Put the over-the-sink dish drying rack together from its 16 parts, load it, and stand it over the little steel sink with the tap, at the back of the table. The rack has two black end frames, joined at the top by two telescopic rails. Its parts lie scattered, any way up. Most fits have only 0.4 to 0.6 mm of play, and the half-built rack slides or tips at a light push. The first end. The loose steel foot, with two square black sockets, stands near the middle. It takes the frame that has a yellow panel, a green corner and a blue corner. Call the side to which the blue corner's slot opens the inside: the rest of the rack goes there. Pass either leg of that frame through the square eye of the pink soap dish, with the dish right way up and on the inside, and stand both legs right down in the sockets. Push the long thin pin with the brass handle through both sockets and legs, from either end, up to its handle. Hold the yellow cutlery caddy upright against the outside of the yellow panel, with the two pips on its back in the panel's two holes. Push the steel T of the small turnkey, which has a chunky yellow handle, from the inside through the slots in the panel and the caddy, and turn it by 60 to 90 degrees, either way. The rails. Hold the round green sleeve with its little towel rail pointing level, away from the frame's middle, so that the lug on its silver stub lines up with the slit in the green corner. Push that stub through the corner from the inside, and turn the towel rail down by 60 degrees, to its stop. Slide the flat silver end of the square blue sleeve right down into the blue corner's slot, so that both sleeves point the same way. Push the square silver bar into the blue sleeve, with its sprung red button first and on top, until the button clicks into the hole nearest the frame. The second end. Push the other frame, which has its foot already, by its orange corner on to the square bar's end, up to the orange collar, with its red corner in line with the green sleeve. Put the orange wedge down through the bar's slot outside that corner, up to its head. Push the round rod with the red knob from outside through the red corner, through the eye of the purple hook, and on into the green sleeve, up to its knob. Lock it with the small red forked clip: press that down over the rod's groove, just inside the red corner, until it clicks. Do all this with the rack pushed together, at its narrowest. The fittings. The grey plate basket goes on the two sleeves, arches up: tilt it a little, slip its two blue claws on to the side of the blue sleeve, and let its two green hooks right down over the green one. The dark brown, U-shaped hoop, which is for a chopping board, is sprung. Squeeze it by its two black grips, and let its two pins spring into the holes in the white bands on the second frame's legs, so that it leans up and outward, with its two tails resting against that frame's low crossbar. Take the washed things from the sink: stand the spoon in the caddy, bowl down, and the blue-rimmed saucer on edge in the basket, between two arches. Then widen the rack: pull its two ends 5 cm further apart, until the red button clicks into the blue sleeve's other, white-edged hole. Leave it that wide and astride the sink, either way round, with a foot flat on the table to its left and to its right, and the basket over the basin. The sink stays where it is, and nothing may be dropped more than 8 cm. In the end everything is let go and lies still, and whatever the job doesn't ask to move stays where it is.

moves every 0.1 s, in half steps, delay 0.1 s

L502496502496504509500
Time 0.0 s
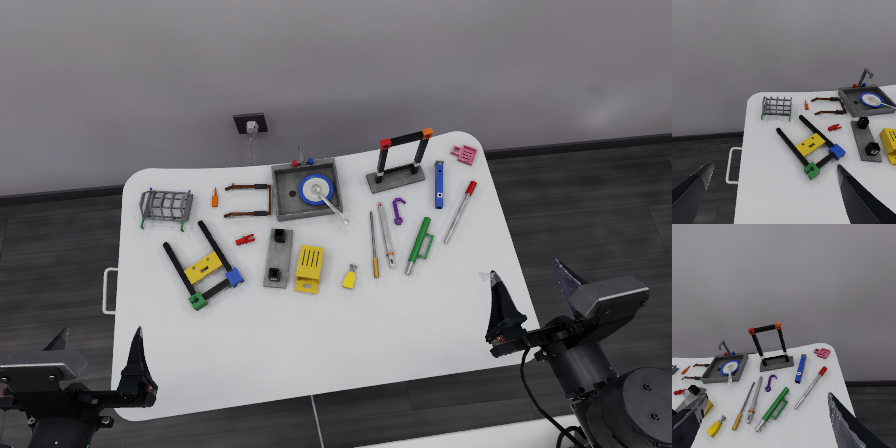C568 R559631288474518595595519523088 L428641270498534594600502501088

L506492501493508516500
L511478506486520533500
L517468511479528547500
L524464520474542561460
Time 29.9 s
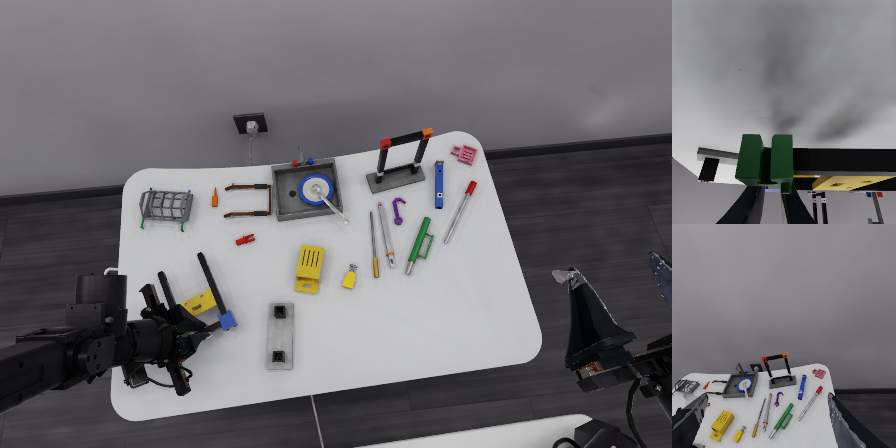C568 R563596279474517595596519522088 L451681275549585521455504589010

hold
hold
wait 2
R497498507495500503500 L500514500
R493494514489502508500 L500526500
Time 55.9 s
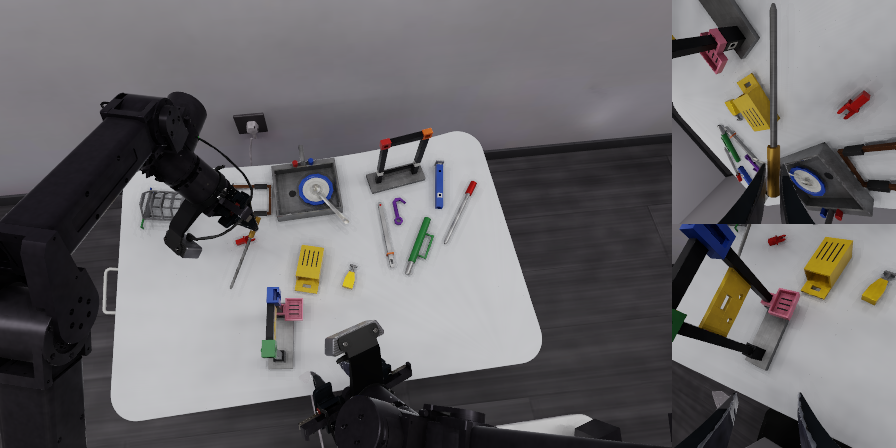C568 R496669262443567547581538544044 L469667315553582477431557544009

R482512520507492507500 L536566515438448488492
R488502511505496505500 L542560506451462488492
R495500505 L540548498459474490492
R496496503 L533526499474484493492
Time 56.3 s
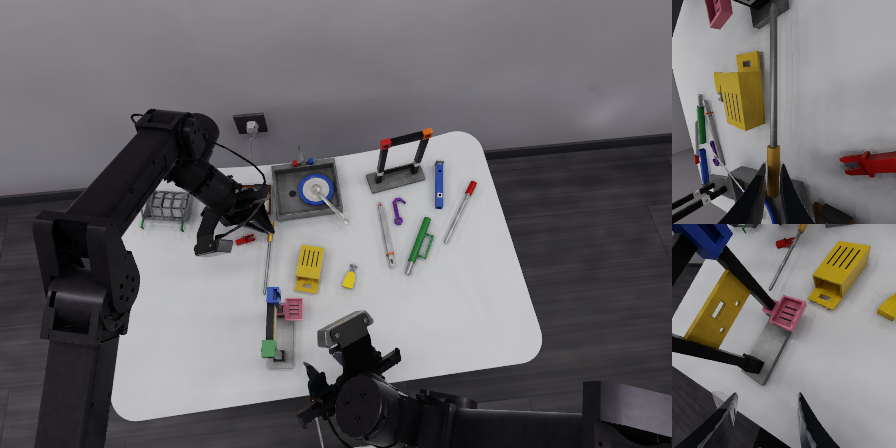C568 R494671264440565547579538548044 L475681318564571469428569507009

R498498502 L524514495480490494492
L513502493489494494492
L506496491493496495492
L504492489
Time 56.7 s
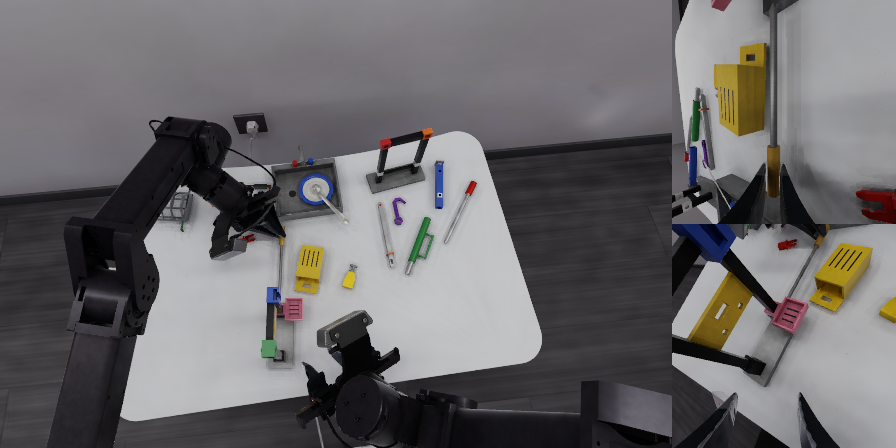C568 R493671264439564547578539548044 L478685316566567465428570499009

L503486495
L505480497
L505484495
L506486499
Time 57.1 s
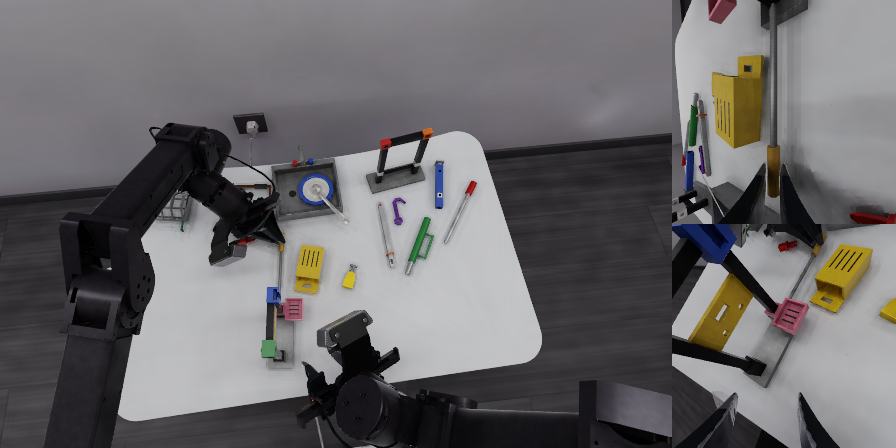C568 R493671265439564547579539548044 L477685314566567465428570499009

L505486503
L505484503
L505484503
L505484503
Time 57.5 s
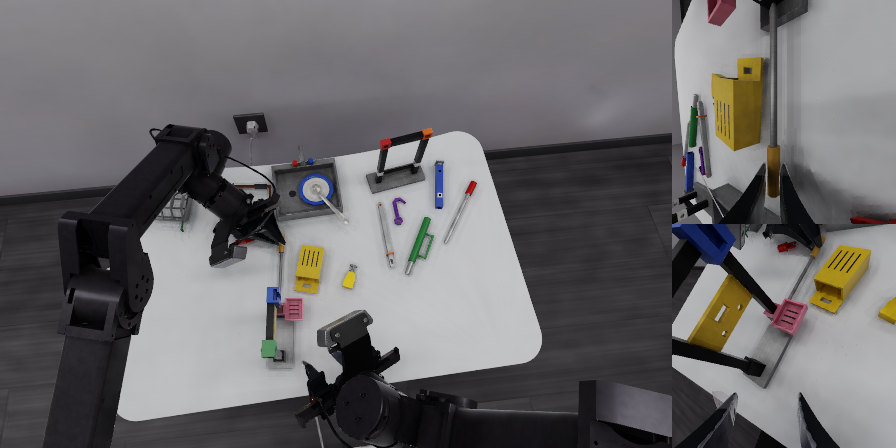C568 R494671265440564547579538548044 L478685314566567466429570499009

L502488502
L502492500
L500496500
hold
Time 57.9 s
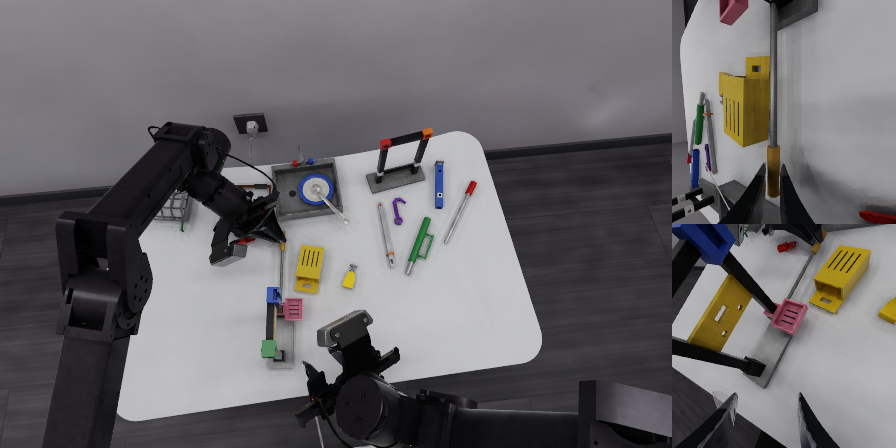C568 R494671265440564547579538548044 L478683315567566466429571499009

hold
hold
hold
L502500498
hold
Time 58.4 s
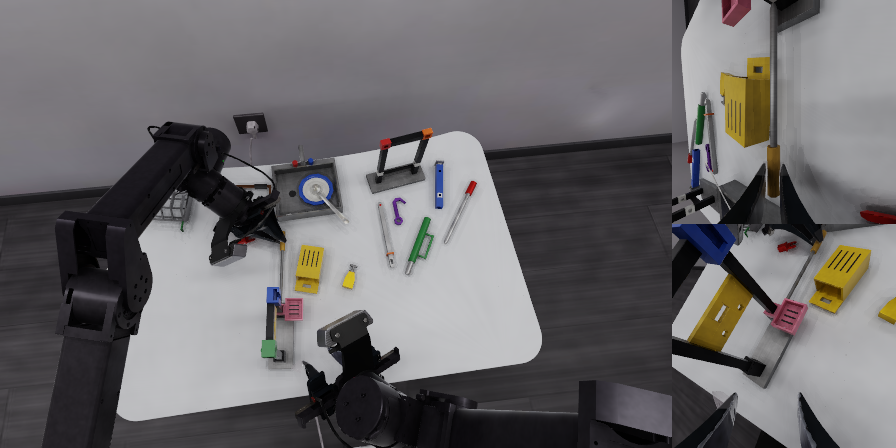C568 R494671265440564547579538548044 L478683315567566466429571498009

L501500496
L501500496
L501500496
L501500496
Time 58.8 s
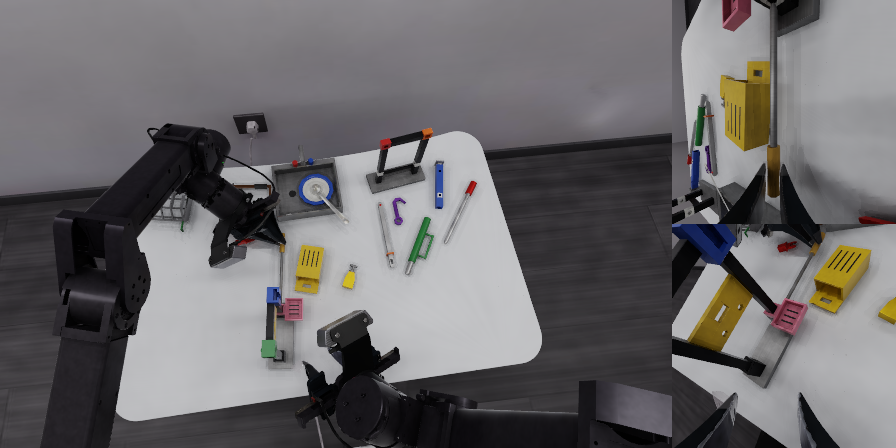C568 R494671265440564547579538548044 L478683314567566466429571498009

L501500496
hold
L502500498
L501500496
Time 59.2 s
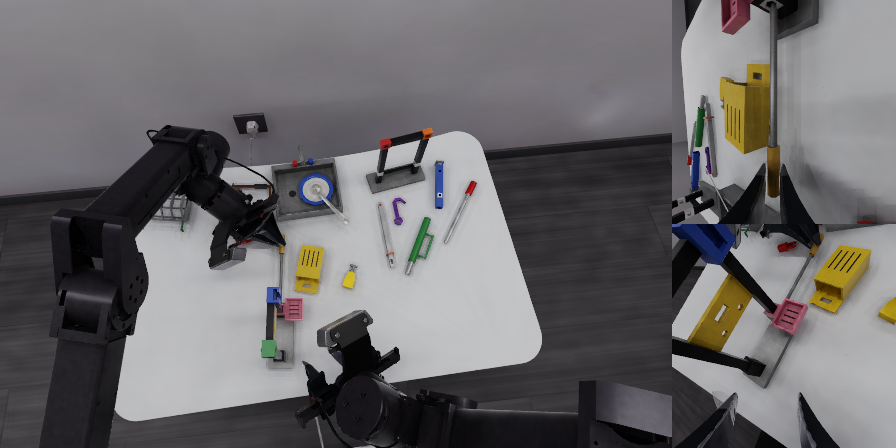C568 R494671265440564547579538548044 L478683313567566466429571498009

L503500495
L501500496
L501500494
L500500492
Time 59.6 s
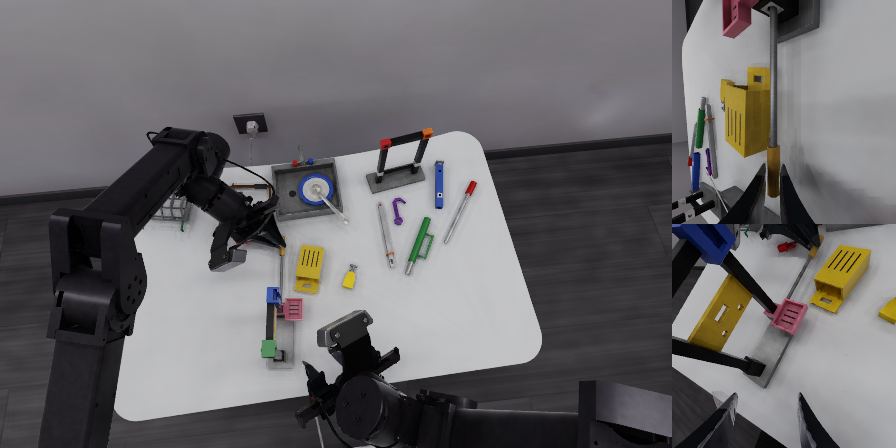C568 R494671265440564547579538548044 L478683312567566466430571498009

L500500492
L500502490
L502502489
L502502489
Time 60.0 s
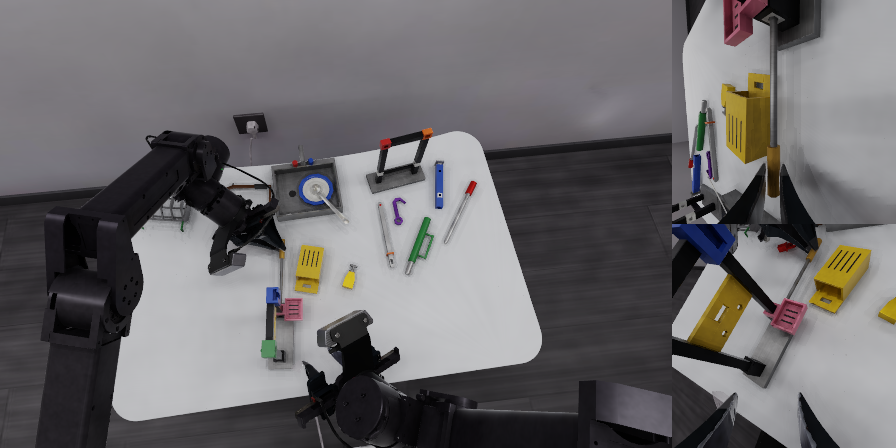C568 R494671265440564547579538548044 L478683310567566466430571498009

L500502490
L500500490
L500500492
L501502494
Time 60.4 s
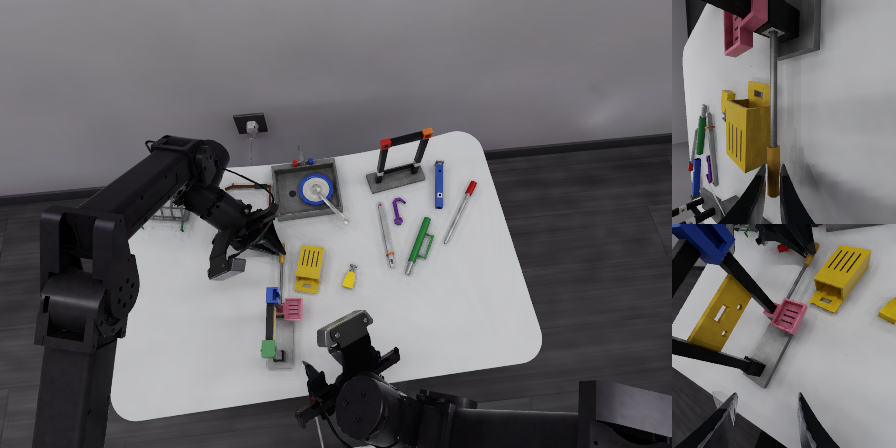C568 R494671265440564547579538548044 L478683309567566466430571498009

L501502494
L501502496
hold
hold
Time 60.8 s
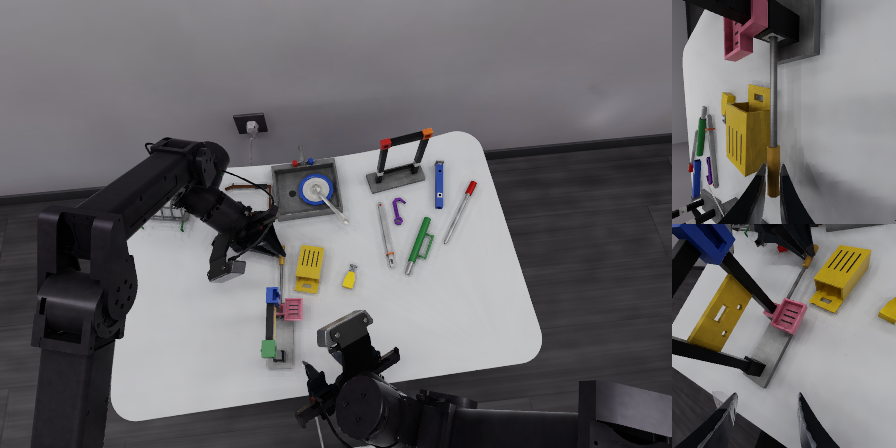C568 R494671265440564547579538548044 L478683308567566466430571498009

hold
L499502496
L501502494
L500502492
L500502490
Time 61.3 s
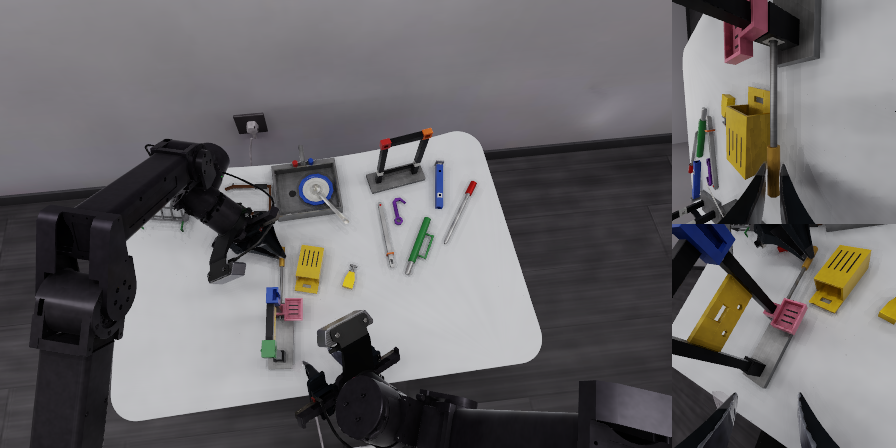C568 R494671265440564547579538548044 L478683307567566466430571498009

L500502488
L500502488
L500500490
L500502490
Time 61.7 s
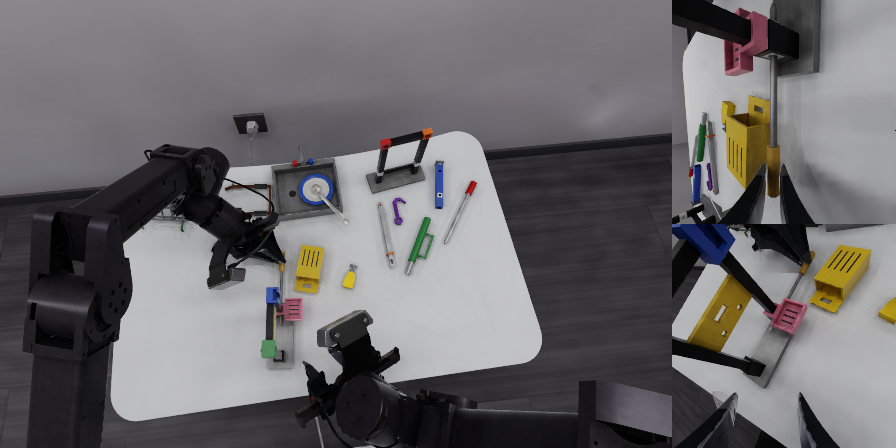C568 R494671265440564547579538548044 L478683305567566466430571498009

L500502488
L500502488
L500502488
L500502488
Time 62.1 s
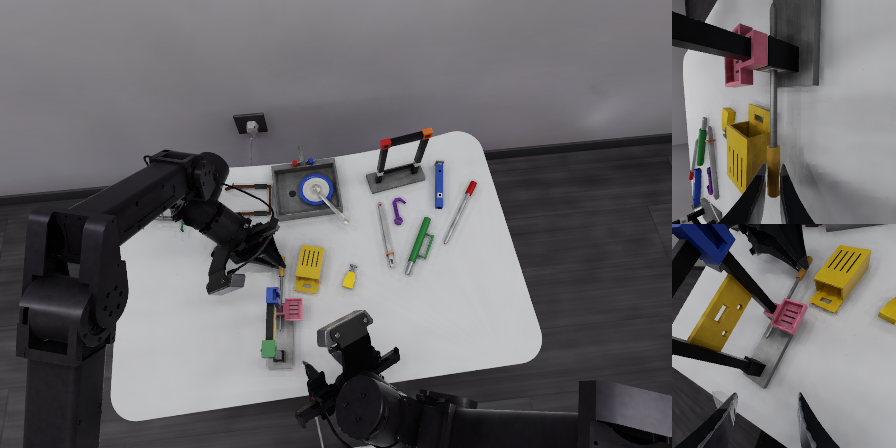C568 R494671265440564547579538548044 L478683302567566466430571498009

L500502488
L500502488
L500502488
L499502486
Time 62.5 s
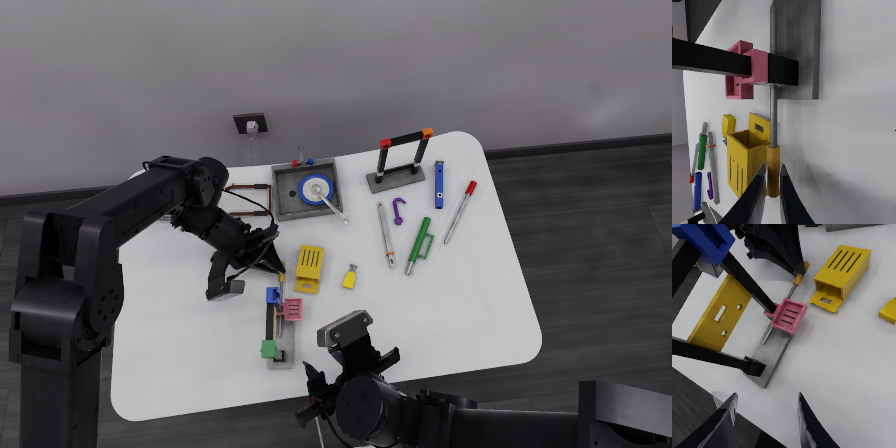C568 R494671265440564547579538548044 L478683300567566466430571498009

L499502486
L501502485
L500502488
L500502488
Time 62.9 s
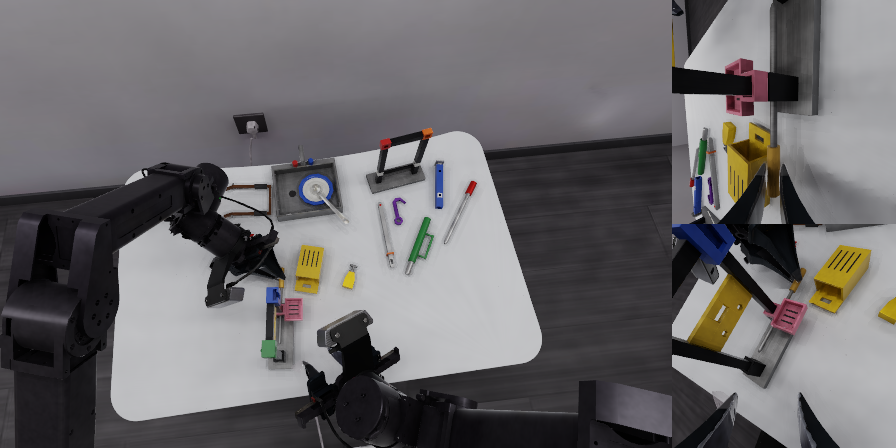C568 R494671265440564547579538548044 L479683297567566466430571498009

L499502494
hold
hold
hold
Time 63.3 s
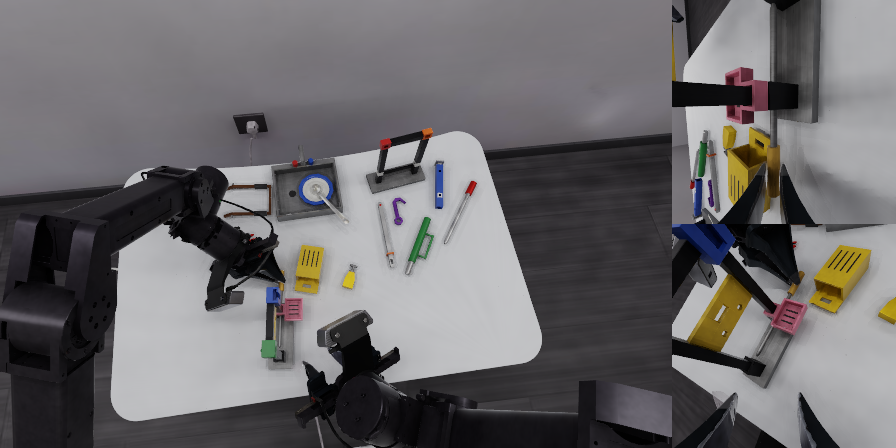C568 R494671265440564547579538548044 L478683297567566466430571499009

L499502494
L500502490
L500502488
L501502485
L501502485
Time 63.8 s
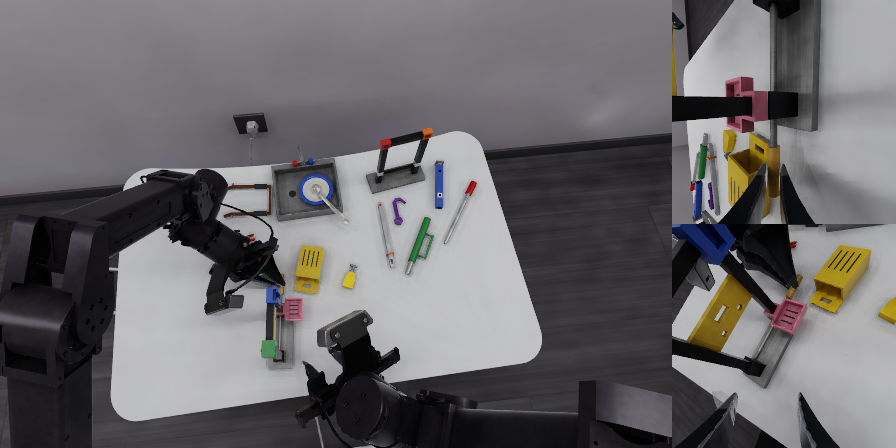C568 R494671265440564547579538548044 L478683294567566466430571498009

L501502485
L499502486
L501502484
L499502486
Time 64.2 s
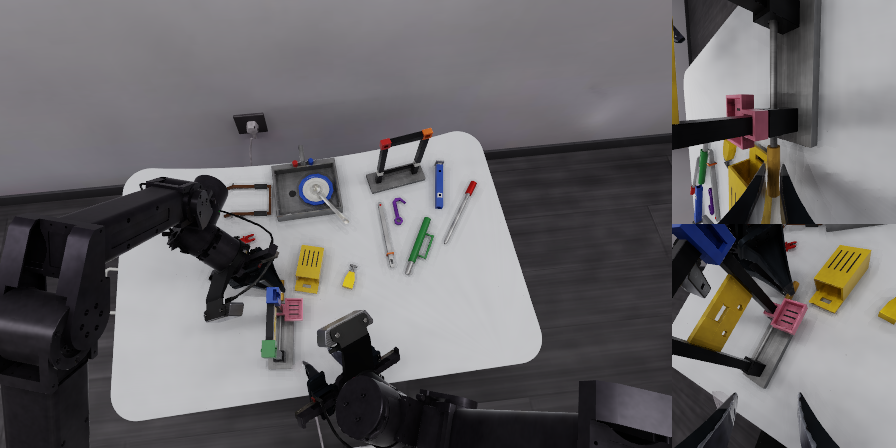C568 R494671265440564547579538548044 L479683292567566466430571499009

L500502490
L500502492
L500502492
L501502494
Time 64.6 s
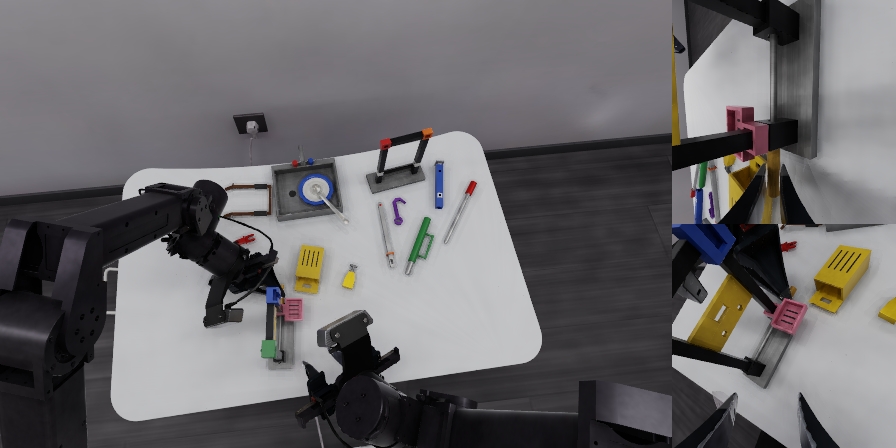C568 R494671265440564547579538548044 L479683290567566467430571499009

L499502496
L499502496
L499502496
L499502496
L499502496
L499502496
hold
L500502498
L500500500
L500500500500500500514
L500500500500500500509
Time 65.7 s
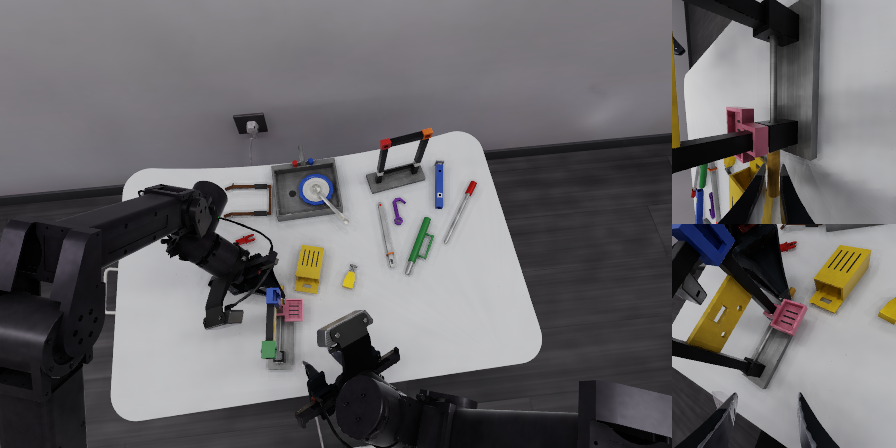C568 R494671265440564547579538548044 L479683290567566467430571499010

L500500500500500500506
hold
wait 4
L491492506
L482484510
